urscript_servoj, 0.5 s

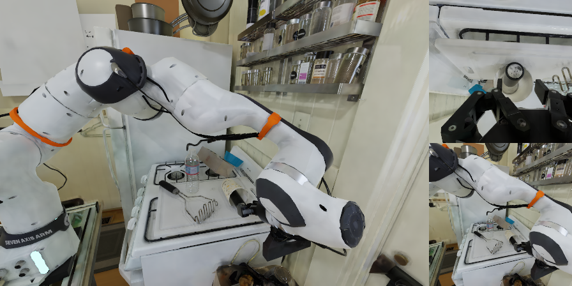R joints -12 49 -33 -85 67 80 -144, 595 -186 122, 12 82 -55, -99 15 0, 54. Camera 260 -544 507, 45 84 -32, 89 -46 5
servoj([-0.2046, 0.8606, -0.5750, -1.4759, 1.1683, 1.3984, -2.5089])
rq_move(97)

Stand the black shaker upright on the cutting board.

servoj([-0.1370, 0.8589, -0.5389, -1.5623, 1.1965, 1.4919, -2.5380])
